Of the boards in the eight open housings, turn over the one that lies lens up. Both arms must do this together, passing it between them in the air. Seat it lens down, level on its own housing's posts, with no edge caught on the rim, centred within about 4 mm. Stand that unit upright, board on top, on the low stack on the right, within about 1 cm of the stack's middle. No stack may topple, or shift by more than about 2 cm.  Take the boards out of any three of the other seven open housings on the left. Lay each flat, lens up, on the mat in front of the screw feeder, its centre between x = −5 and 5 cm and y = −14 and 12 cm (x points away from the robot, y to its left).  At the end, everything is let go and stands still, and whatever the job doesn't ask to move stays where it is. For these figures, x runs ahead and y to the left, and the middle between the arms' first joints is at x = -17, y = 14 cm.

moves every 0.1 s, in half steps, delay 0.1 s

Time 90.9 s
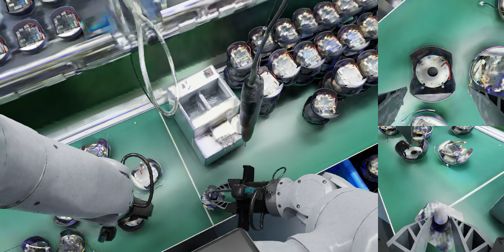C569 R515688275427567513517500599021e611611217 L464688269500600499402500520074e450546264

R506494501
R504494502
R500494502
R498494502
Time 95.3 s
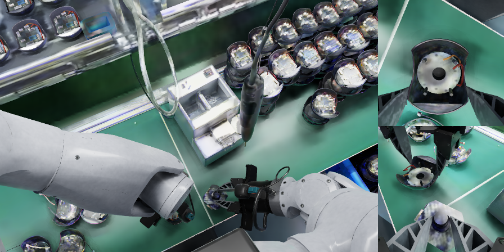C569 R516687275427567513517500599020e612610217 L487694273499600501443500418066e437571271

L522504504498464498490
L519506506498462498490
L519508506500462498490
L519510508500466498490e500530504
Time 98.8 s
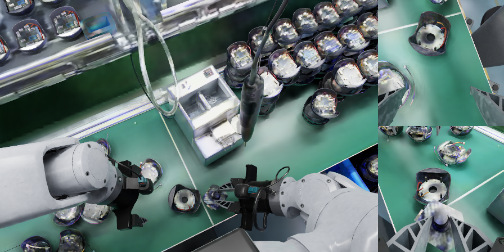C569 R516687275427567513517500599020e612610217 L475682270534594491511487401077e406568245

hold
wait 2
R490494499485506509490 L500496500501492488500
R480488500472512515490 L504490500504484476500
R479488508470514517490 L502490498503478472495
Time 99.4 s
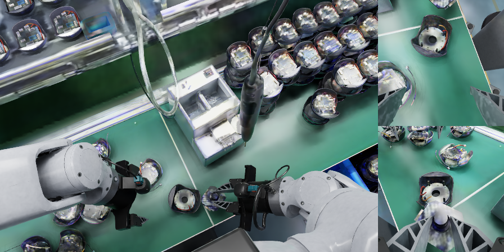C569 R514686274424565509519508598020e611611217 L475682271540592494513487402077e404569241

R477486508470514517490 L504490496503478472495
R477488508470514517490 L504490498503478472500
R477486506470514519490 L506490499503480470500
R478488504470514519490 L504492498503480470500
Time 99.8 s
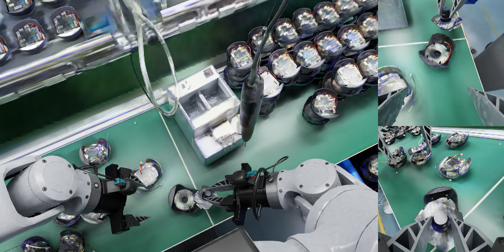C569 R510682275417556503525532591020e609617217 L476679271558581503525486404072e397574229

R478488504470514517490 L502492498503478472500
R476486504470514517490 L502492498503478472500
R476486504470512519490 L504492498503478472500
R476486504468512519490 L502492498503480472500
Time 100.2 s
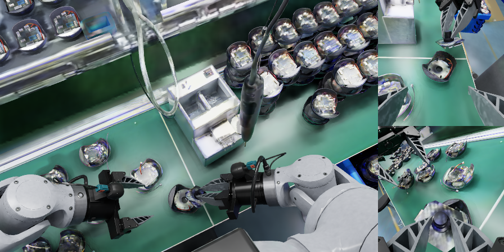C569 R504679275410543500527558577020e604623216 L478676271574565516536483408072e393580218

R476488504468514519490 L504492498503480470500
R474486503470514519490 L502492500501478470500
R476488502468514519490 L502494498501478472500
R476486504468514519490 L502494496503480472500
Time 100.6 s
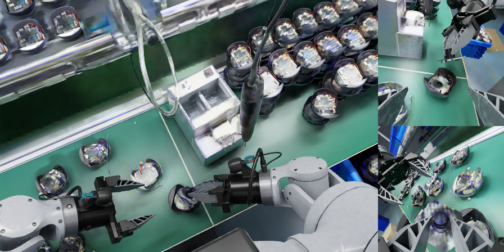C569 R500676276405531500525577559020e599628214 L479673271583548529544477413072e392586211

R476488504470514519490 L504494496503480472500
R484492502483510512490 L502500496500488484500
R486494501483508508490 L500500496499490486495
R484492500479508512490 L502492502502486482495
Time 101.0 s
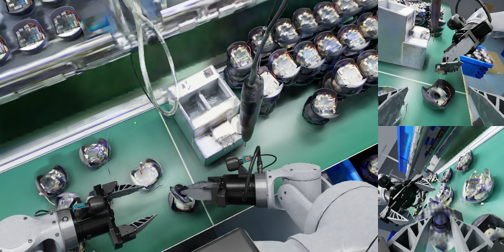C569 R496673276402522502521588544020e594631211 L480672271586534538549472417070e392590208

R484492502479508512490 L502496498500486482500
R486494503481508510490 L502496500502488484500
R486492503483508510490e492504495 L502496500502490484500
R486494501483508510490e498502498 L502496500502490484500
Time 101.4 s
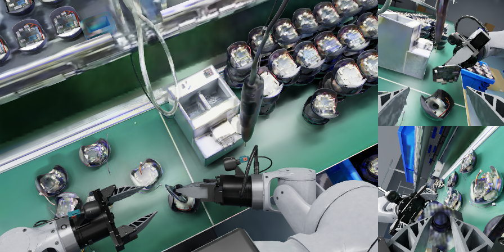C569 R494671277401515505516594531020e591633210 L480671271586524546552467421068e392592207

R488496499485506509490 L504498498501492488500
R490496499487506507490 L504498498501492488500
R490496499487506507490 L502496500501492488500
R490498499487504507490e504500504 L502500500499494490500
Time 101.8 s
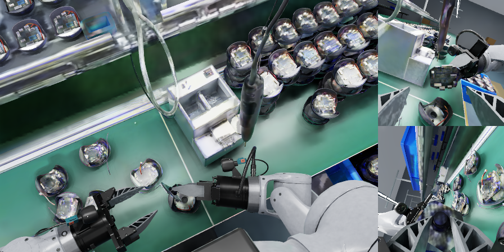C569 R491670277401510508511597522020e590633209 L480669271584515552553463424068e392595207

R490498499487504507490e511498509 L504498500501494492500
R492500497489502505490 L504496500501494492500
R492498497491504505490 L504498500501496490500
R492498499489504505490 L502498500501496490500
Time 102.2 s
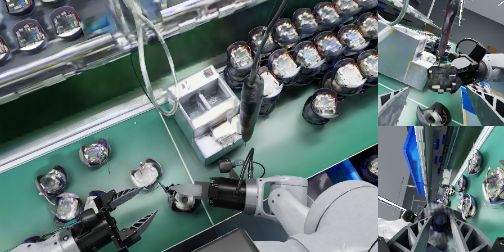C569 R490669277401506510507599514020e590633209 L481669271583510556554460426068e393598208

R492498499489504505490e506498505 L502498500501494492500e503518490
R492498499489504505490e511498507 L504496500501494490500e504520484
R492500497489504505490 L502496500501492490500
R492498499489504505490 L500498500501492490500
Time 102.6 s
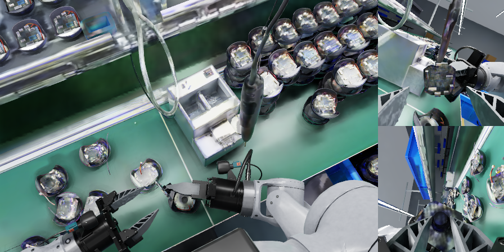C569 R488668277401503513503600506020e590633209 L481668271581504559554457428068e393601207

R492498499487504507490 L500498500501494490500
R494498497491504505490e511498507 L502500500501496494500
R496502498e515496512 Le501510486
R499504494 Le502506484
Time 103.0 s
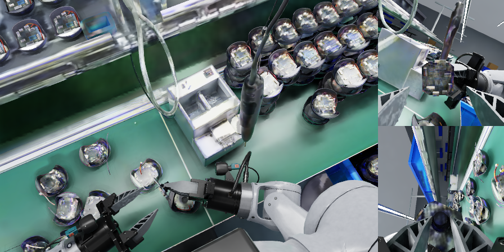C569 R487667278401499516499600500020e590634209 L481668271579499562555455430068e394603207

R500502498
hold
hold
hold
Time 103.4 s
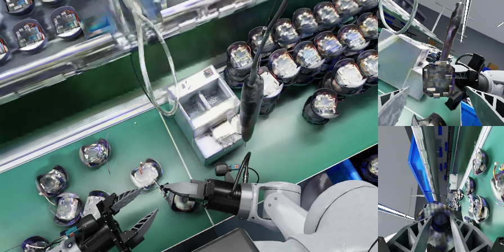C569 R487667277401500516500600500020e591633210 L481668271578499562555455430068e394604206

hold
L513502509e501506512
L538506526498502500500e505518535
L547504529e508522543
L531498515e506512525
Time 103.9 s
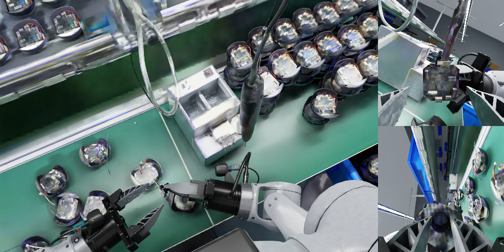C569 R487667277401500516500600500020e591633210 L485669275578500562555454430068e394606209

L510500503
L502500500
hold
hold
L500500500500500500469
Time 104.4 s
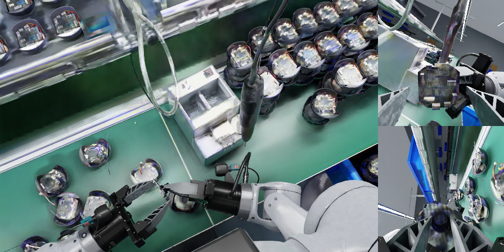C569 R487667277401500516500600500020e591633210 L487669276579499561554454430068e395607211

L500500500500500500469
L500500500500500500481
L500500500500500500492
L500500500500500500492
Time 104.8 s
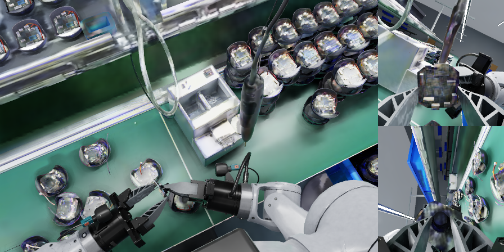C569 R487667277401500516500600500020e591633210 L488668276579499561554454430046e395607211

L500500500500500500492
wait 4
R500500500500500500514
R500500500500500500512
R500502500500500500509
hold
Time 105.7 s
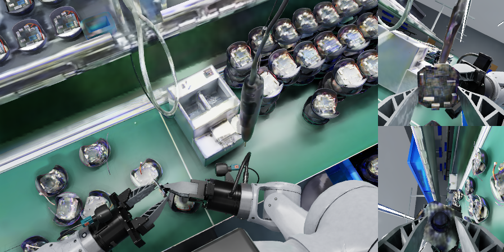C569 R487667277401500516500600500031e591633210 L488669276579499561554454430046e395607211

hold
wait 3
R508500499 L493500493
R519500496 L483500488
R529504495509496495500 L483504490499510510490
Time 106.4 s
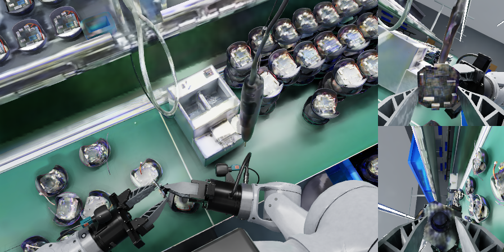C569 R488667277401499515499600500031e592633210 L487668275579499561554454429046e395606211

R531508495517494490500e536480518 L489506493498520520490
R522506498515496491500 L492498501502516516490e494480483
R515506495517494492507 L496498502502518518490e495480487
R514506497525492488507 L498504500500524524490
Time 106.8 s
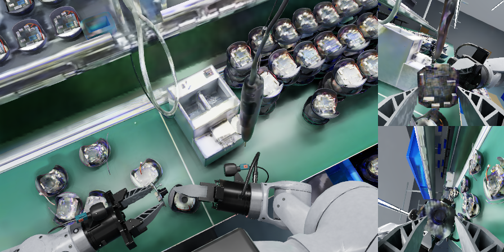C569 R493669276401503512505599511034e597630213 L486670272586511549549459423045e393601209

R514506497529492487508 L497500506501526528490
R514508497530492485500 L497502506501526528490
R514508497528490485506 L500502504501526528490
R514508497527490487500 L501504506501526528490
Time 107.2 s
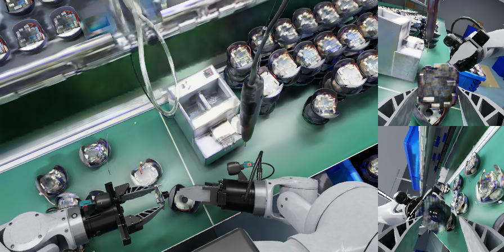C569 R495671275401512507513594532043e601627216 L485672272590530532541468415045e393596211

R514510497529490487506 L503504506503526528490
R514510497529492487500 L505504507503526528490
R514510497529492487506 L508504505503526528490
R514512497527490487500 L508506505503526530490
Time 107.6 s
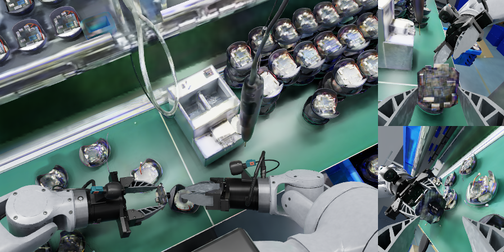C569 R498673275402519505519585549049e604625218 L486674273587546518532475409045e393592216

R514512497527490487506 L507508507503526530490
R512512497529490487505 L509508507503526530490
R512512497529492487507 L509510507505524533490
R514512499529492487500 L510508505505524533490
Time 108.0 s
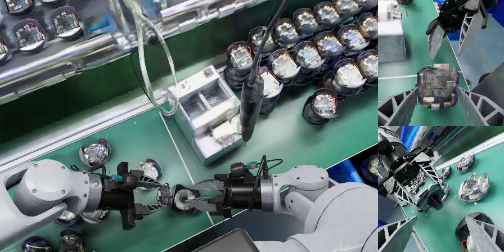C569 R500675274404527503522571567057e607622220 L487677273576565504521482404045e395587227

R514512497527492487506 L510508505505524531490
R514512497528492485500 L509510507505522533490
R512512497527492487506 L507510507507522533490
R512512497527492489500 L510508505507522531490
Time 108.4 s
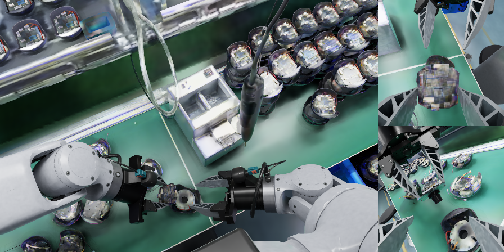C569 R503679274407537504524551583065e610619221 L488680275556583495508489401045e400582239

R508508499517494492500 L508504503504514519490
R508506499515494491505 L508504503504512517490
R508506501519494492500 L502508504506512523490
R508506499519496492500 L506506503506514523490
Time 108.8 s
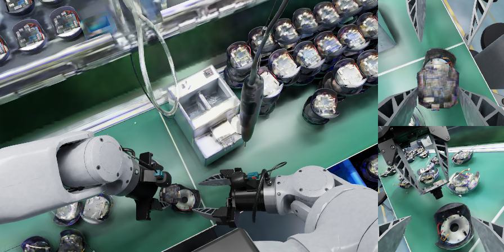C569 R505680274409541505522539589070e611617222 L488681275544590493501492400045e405579247

R508506499517496492500 L506504503504512519490
R508506499515496493500 L504504502504510519490
R506506501515496493500 L504504502504510519490
R506506499513496493500 L504502500505510515490
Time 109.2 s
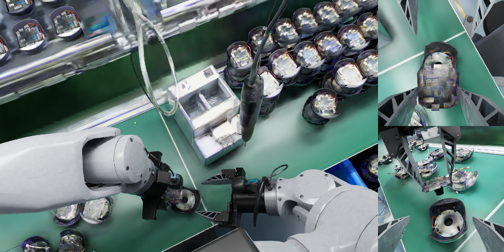C569 R506682273411545507521527594072e612615222 L489682276530595493495495400045e411576255

R506502499513496493508 L504502502505510515490
R506504499515496493507 L502504502504510517490
R506504501515496493500 L504504502506510517490
R506504499515496493500 L502504502506508517490
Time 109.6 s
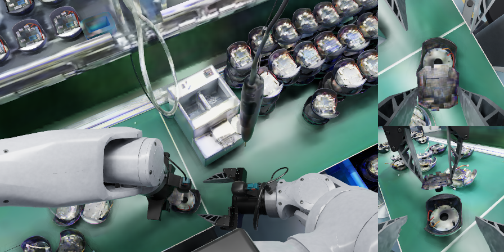C569 R508683273413549509520517597079e613613221 L489683276519598495489497401045e418574260

R506504499515494493500 L502502500506508519490
R506504499515494493500 L502502500506510519490e553472532
R506504499515496493500 L504502500506510517490e561466530
R506504499515496495500 L496504502506510519490
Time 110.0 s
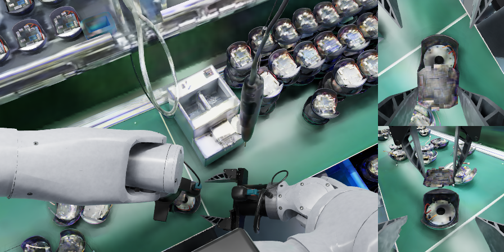C569 R509685273416552511516505599079e613612221 L490684276506600498484499401045e425572265

R502500498508498497500 L496502502503506510490
hold
hold
hold
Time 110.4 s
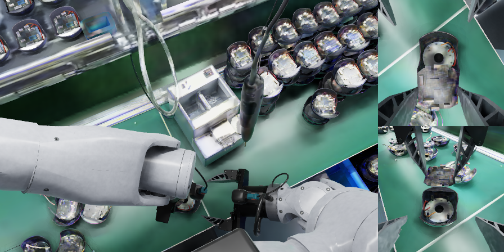C569 R510685273416553513515500599079e614611221 L489684276500600500480500402045e431570268

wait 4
L504502498
L510506497
L515508495e531488511
L517506496e537482512
L510506501
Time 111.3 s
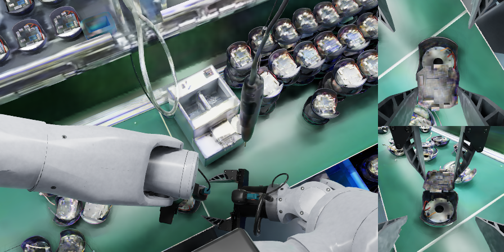C569 R510685273416553513515500599079e614611221 L491685276501600500481500402045e433569269

L508504499
L510506497e527490507
L512510497e533486509
L508510501
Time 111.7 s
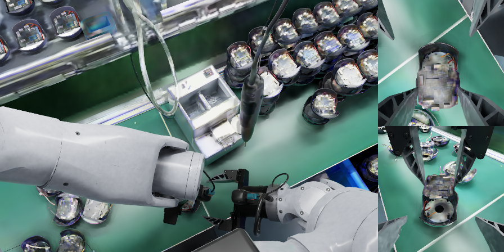C569 R510685273416553513515500599079e614611221 L494687275501600500481500402045e438567271

L508510499
L510510497
L509508495e529490507
L508510497e534486505
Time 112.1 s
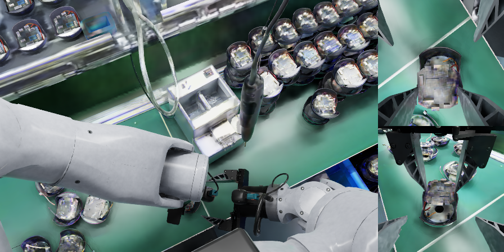C569 R510685273416553513515500599079e614611221 L495688275501600500481500402045e441567272

L502512502
L504514498
L504514496
L506516497
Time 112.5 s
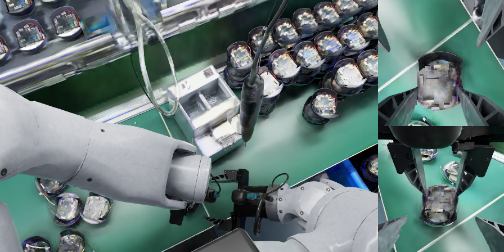C569 R510685273416553513515500599079e614611221 L496691275500600500480500402045e446567273

L504512498
L502512496e516502504
L500512498e514502503
L498508500
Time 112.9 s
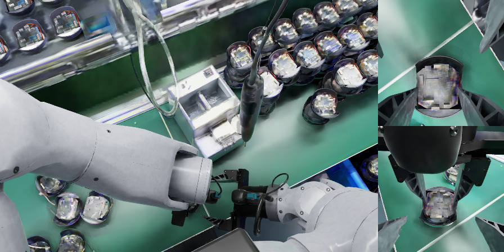C569 R510685273416553513515500599079e614611221 L497693275500600500480500402045e447568274

L500506500
L502506498
L502506498
L502506498
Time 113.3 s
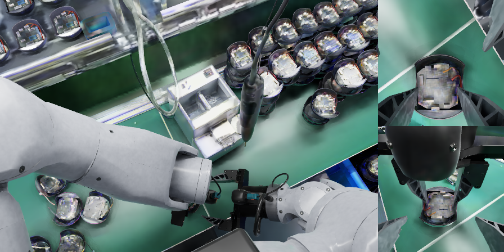C569 R510685273416553513515500599079e614611221 L496694275500600500480500402045e448569274

L500506498
L500506498
L500500500
hold
L500498500
hold
L500500500500500500517
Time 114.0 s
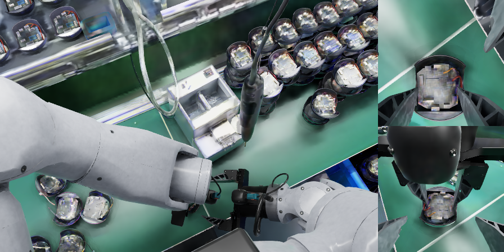C569 R510685273416553513515500599079e614611221 L497694275500600500480500402045e448569274

L500500498500500500517
L500500498500500500512
hold
hold
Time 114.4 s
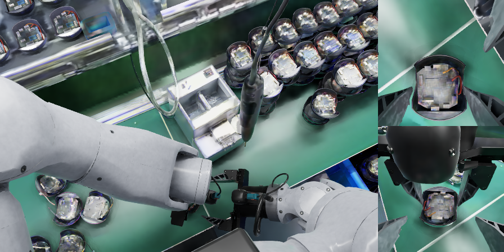C569 R510685273416553513515500599079e614611221 L496694275500600500480500402061e448568274

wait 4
L500462500
L500424500
L503442506
L501478506
hold
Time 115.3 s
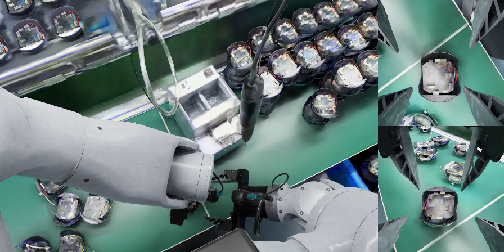C569 R510685273416553513515500599079e614611221 L497685275500600500480500402061e446561271

hold
hold
L490502499498496500500e496498498
L465506492494486501500e487490493
L425512484492470503500e474482483
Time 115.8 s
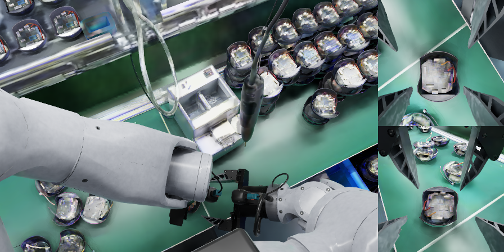C569 R510685273416553513515500599079e614611221 L495685274500600499483499402061e445561270

L394514477489454505500e462472474
L371514467487440505500e453466465
L361508462489428505500e446462456
L358502457493416505500e443460448
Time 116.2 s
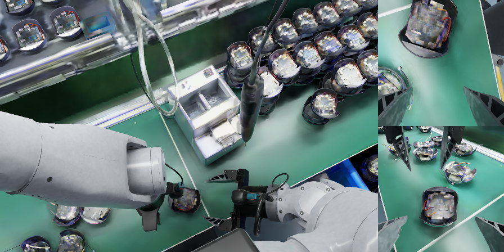C569 R510685273416553513515500599079e614611221 L475688269501600491519491402061e437555265

L362498456500406504500e442460440
L368494452504402504500e442462434
L378492449505402507500e447468432
L393490449507408509500e453474433
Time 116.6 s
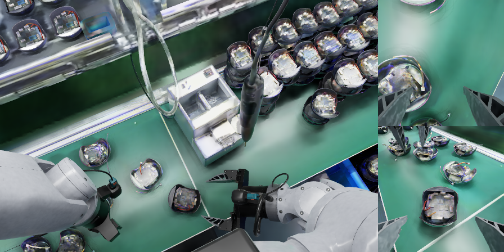C569 R510685273416553513515500599079e614611221 L446687259505600494581492442061e425548252

L407492448507416509500e460478438
L425494450505428509500e467484446
L444496458503446506500e476490459
L469496473502468504500e486494475
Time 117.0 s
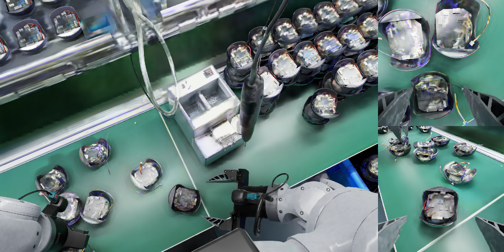C569 R510685273416553513515500599079e614611221 L432686250501600499599498486061e419544242

L485498488500488502500e495496489
L496500498
hold
hold
